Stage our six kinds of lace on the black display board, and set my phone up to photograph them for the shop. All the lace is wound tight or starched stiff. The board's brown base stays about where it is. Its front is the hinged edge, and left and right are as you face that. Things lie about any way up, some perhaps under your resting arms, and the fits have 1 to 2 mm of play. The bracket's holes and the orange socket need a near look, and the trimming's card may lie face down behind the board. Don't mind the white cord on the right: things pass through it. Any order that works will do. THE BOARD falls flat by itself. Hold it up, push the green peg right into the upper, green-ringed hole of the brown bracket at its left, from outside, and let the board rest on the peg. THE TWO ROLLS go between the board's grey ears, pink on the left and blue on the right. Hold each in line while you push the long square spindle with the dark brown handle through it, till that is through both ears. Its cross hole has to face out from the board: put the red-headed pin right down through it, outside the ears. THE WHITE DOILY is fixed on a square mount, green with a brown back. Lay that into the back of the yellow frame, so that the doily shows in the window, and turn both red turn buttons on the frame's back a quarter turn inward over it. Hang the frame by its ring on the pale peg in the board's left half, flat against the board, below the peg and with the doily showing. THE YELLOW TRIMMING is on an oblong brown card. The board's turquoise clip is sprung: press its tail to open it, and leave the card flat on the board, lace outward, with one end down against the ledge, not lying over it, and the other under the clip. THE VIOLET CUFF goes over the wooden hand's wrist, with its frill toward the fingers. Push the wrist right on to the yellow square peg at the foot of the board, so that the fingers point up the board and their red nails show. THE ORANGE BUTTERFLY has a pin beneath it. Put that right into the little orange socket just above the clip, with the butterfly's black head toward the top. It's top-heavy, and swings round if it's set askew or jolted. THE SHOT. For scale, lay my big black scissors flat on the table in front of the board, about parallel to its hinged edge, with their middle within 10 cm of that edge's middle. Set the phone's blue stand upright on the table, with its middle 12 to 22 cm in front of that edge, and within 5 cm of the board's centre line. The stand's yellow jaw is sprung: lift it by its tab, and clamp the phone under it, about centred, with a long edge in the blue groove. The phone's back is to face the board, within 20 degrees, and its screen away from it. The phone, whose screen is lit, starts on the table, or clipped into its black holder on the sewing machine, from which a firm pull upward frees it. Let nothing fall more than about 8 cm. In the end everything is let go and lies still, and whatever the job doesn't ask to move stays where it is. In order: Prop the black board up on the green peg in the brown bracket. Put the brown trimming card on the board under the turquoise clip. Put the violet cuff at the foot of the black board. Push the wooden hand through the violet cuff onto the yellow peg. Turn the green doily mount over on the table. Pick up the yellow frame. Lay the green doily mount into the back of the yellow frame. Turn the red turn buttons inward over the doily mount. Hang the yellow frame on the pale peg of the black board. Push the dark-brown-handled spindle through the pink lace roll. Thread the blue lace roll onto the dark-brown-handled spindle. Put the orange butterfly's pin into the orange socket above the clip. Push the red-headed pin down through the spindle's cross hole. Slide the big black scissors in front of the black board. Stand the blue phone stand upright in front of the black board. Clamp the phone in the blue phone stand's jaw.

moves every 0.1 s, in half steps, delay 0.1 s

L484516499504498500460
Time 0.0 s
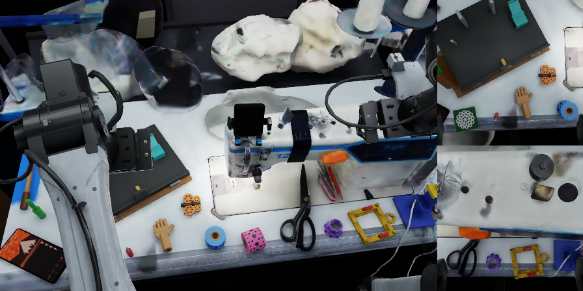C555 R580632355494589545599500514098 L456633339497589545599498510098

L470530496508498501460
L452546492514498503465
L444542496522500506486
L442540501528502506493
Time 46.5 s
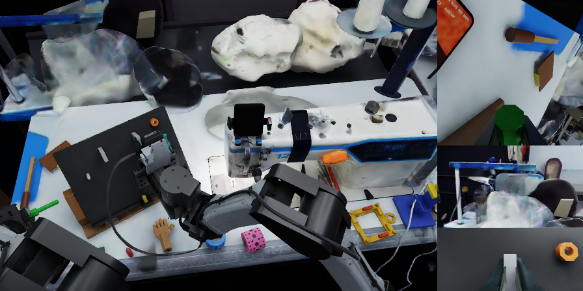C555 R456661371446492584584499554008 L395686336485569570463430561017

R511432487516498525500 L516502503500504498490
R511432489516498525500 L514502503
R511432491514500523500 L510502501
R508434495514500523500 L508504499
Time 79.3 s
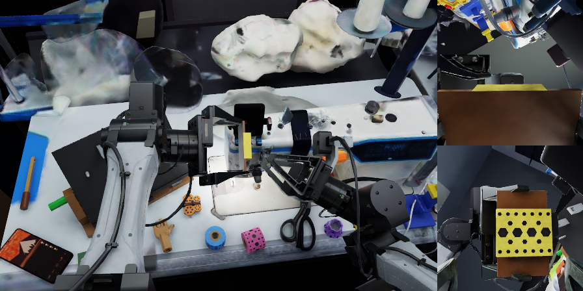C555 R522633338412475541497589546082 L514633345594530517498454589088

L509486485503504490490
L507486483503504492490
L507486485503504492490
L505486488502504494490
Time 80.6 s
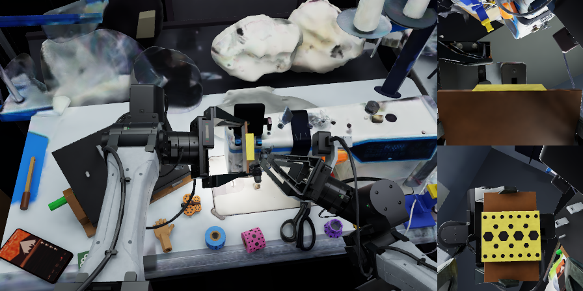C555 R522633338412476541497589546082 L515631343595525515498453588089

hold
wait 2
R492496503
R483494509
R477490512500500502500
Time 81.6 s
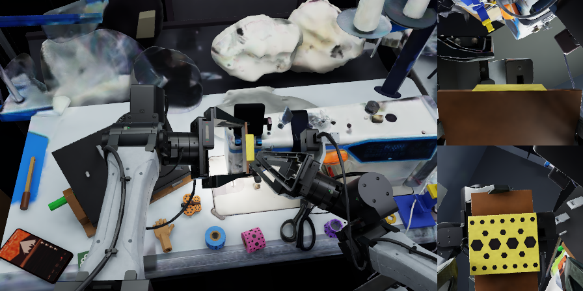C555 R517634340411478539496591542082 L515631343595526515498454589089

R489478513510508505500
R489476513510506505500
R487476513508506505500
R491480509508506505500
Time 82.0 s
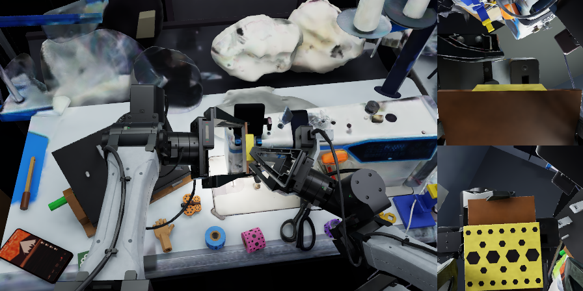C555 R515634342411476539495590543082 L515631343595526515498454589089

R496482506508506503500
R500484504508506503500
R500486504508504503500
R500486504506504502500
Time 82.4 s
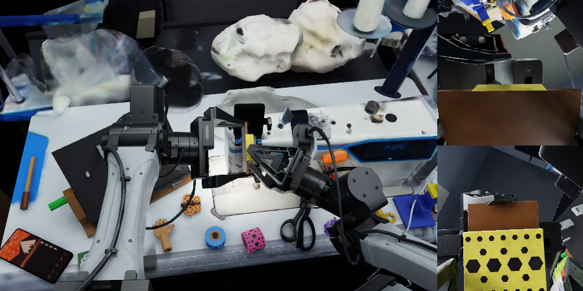C555 R514633342412476540495590543082 L515631343595526515498454589089

R500486504506504502500
R500488502506504500500
R502492500
hold
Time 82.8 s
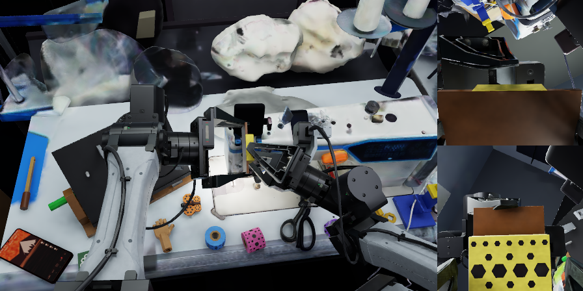C555 R514631343412474541495589545082 L515631343595526515498454589089

hold
hold
hold
hold
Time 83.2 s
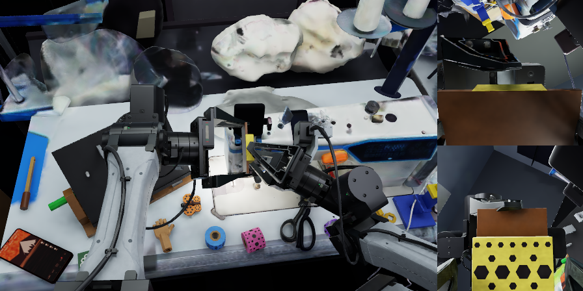C555 R514631343413474541495588547082 L515631343595526515498454589089

hold
R500504502498500500460
R500504502498500500460
R500504502498500500477
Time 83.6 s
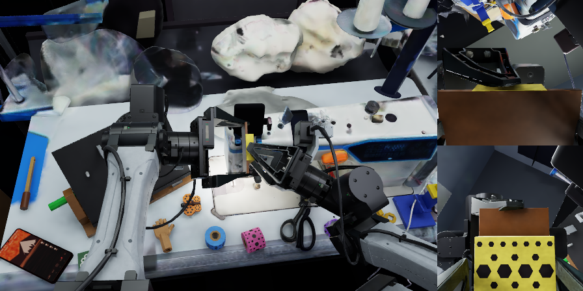C555 R514631343413474541495588547059 L515631343596525515498454589089

R498500498500498500488
R498500498500498500488
R498500498500498500488
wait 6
L500502502500500502514
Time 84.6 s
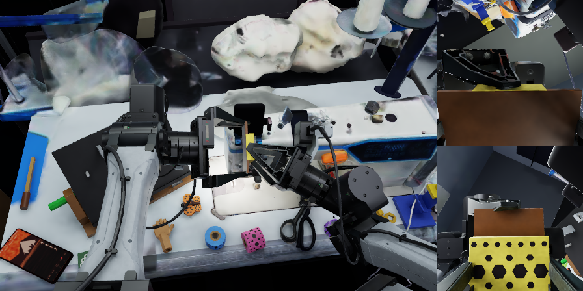C555 R514631343413474541495589546054 L515631343596525515498454589089

L500502502500500502511
L500502500500500502509
L502496496
L502492494
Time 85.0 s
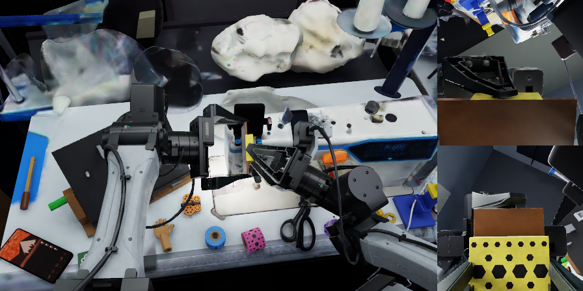C555 R514631343412474541495589546054 L515632343595528516498454589098

L502492494
L489490493
L475488490
L449482486
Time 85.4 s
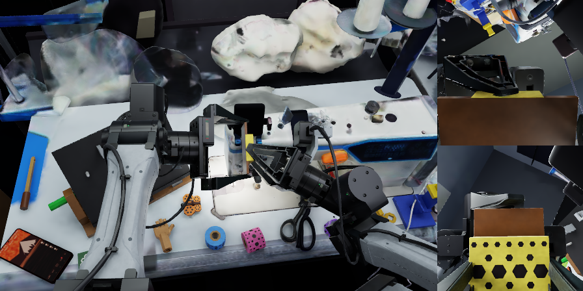C555 R514631343412474541495589546054 L514631343595528516499453588098

L429482480
L446486478496504494500
L478492468494506494500
L503492464495506492500
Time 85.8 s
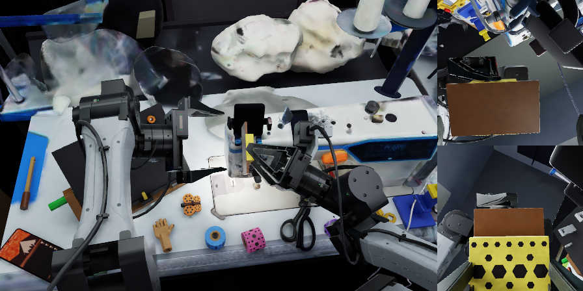C555 R514631343413474541495588546054 L503630345594529518498451587098

R498512496506500496490 L503492488498504500460
R496524494513500491490 L497496510501504508460
R495544486525500484490 L487506539504504522460
R494564477536498477490 L477522560505504535460
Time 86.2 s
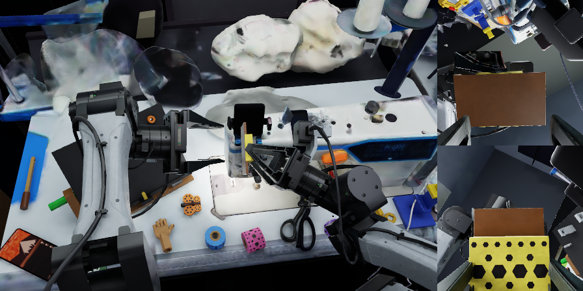C555 R514631343412474540496587549054 L503628345594531517501449586054

R492578471542498473490 L471536564504504544460
R491578467548498472490 L467540556504504548470
R489568467554500474490 L463542539506504553485
R485564467556502474490 L460542527506504553500
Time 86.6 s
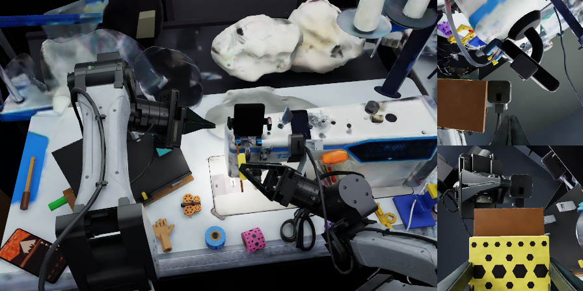C555 R512643340408480534506578562054 L498631356586548518513444582000

R478562472556506474490 L455546508504504554500
R476560476556510472490 L450546498504504554500
R469556487553518470490 L445548484504506554500
R466554499549526468490 L442546475506506555500
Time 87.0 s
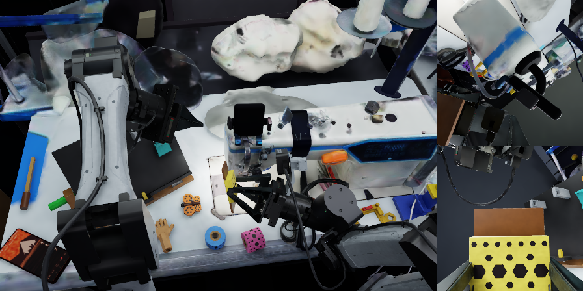C555 R506653335405485528514560578054 L492635359571567521529445578000

R463554515541534465490 L438544473510506555500
R459560531533540463490 L438540469512504557500
R458564549525546458490 L441542481514504557500
R457568561519548457490 L440546495516504557500
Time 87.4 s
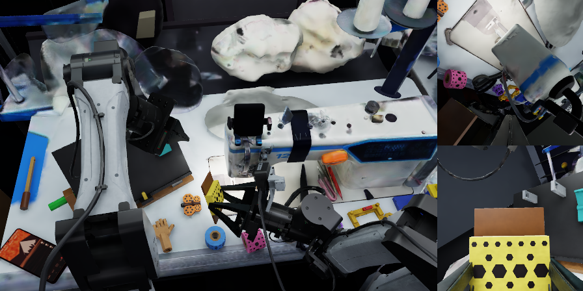C555 R498659334406492533528541587054 L484641355554582520544452576000

R462576571512552455490 L442556517517504558500
R466582576508552454490 L449562532517506558500
R472584576504552454490 L454566551519506558500
R476584576503552456490 L455564565521504558500
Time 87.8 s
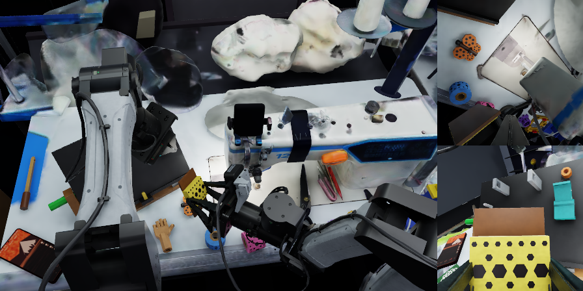C555 R488667341414505550550528582054 L478650356532592523558461572000

R491568559501542464490 L462546555519502544500
R493566560501540466490 L461544561519500540500
R493566562501540466490 L461552567517500537500
R492558554500534470490 L467554558511500533500
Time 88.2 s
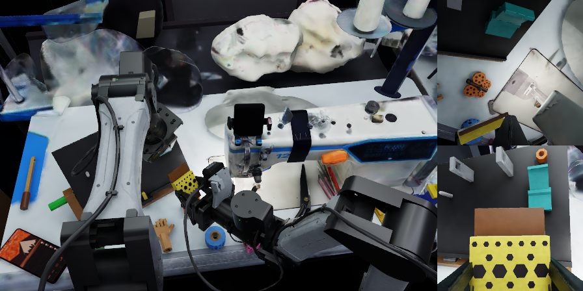C555 R482675350426516565567519572054 L474657363515594530567468567000

R490562553501534468490 L472554552508500527500
R494560552502532470490 L472542546506498521500
R492556552502528472490 L475536538507498517500
R496552546500522476490 L480528530505498510500
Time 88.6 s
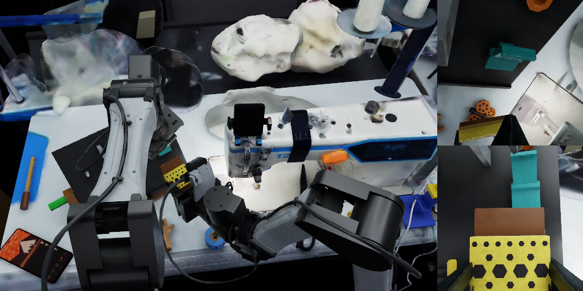C555 R477681358437522575578510562054 L471663369505594533570473566000

R501544538500518480490 L484522521503500508500
R501536534501514482490 L487518515502500506500
R508532529501512484490 L489516511502500506500
R510532523499510486490 L489516515
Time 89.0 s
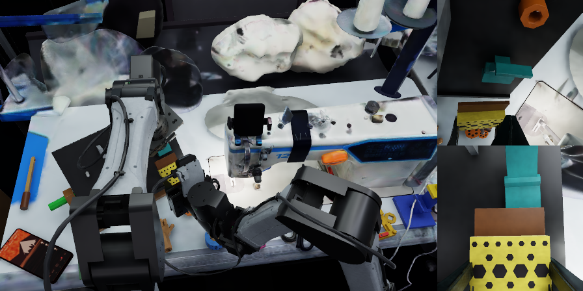C555 R474684363443525578581506558054 L470665372504594534572473565000

R511528519499508488490 L488516519504498504500
R510528521499506488490 L486516523
R510530523499506488490 L486514523
R513528519499506488490 L486510519
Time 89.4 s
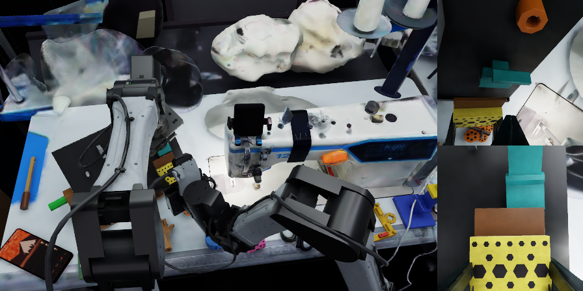C555 R472685364444526579582504557054 L470666373504594534572473564000

R511528517497504488490 L487504517
R509528517497504488490 L487500515506498502500
R509526515499504490490 L487500515506498502500
R511526511499504490490 L487500513506498502500
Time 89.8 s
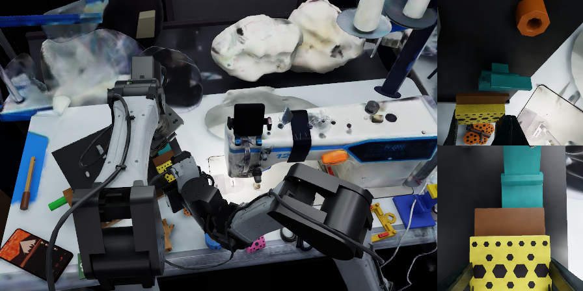C555 R472686366445526579583503556054 L470667374504594534572474564000

R513526507497504490490 L487500513506498502500
R513524507497502492490 L491502509
R513524507497502492490 L494504506
R511524507497502492490 L496504502
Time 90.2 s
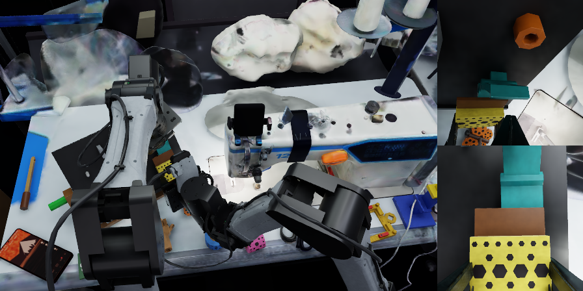C555 R472686366445526579583502556054 L469667375503593537572472564000

R512524505497504492490 L496506498
R512524505497502492490 L496508496
R512524505497502492490 L498508496
R512522505497502492490 L498508496
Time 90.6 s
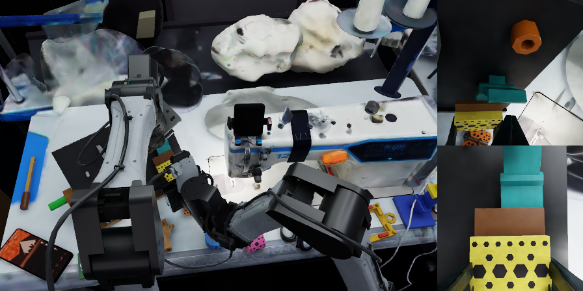C555 R472686367445526579583501556054 L469666376503593538572472564000

R510522505496504494490 L500506496
R512522505496504494490 L500504498
R510522505496504494490
R510522505496504494490
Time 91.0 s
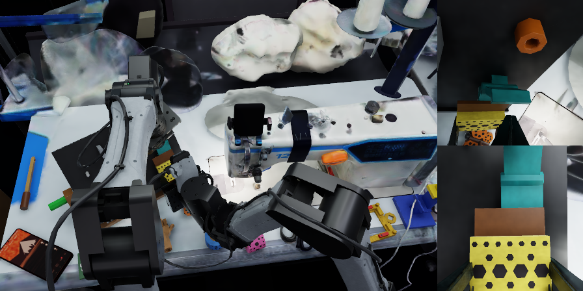C555 R472686367445526580583501556054 L468667376503593537572472564000

R510522505496504494490
R510522505496504494490
R512522505496504494490
R516518499494504496490
R520516496494502496490
R525514492494502496490
R529510488494502496490
R527510488494502496490
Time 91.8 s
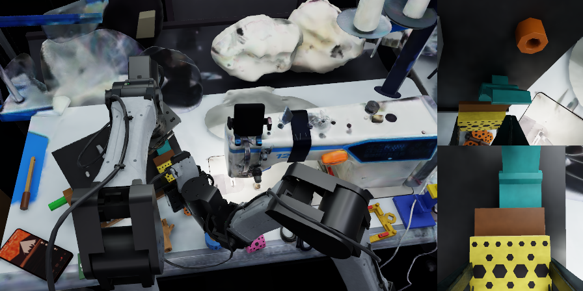C555 R473687367446527580583500556054 L468667376503593537572473564000

R521502490
R502482494
R492474497503500510490
R488474499505500510490
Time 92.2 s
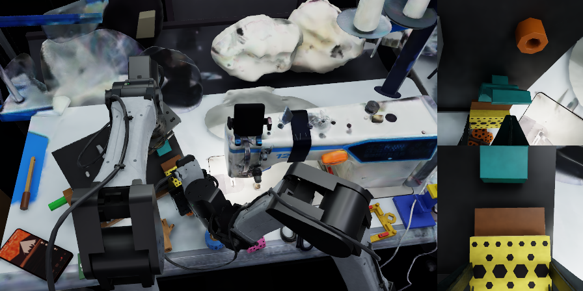C555 R476692366449533579583497555054 L468667376503593537572473564000

R486476503505500510490
R483478507505500510490
R483480509505500510490
R486476505505498512490
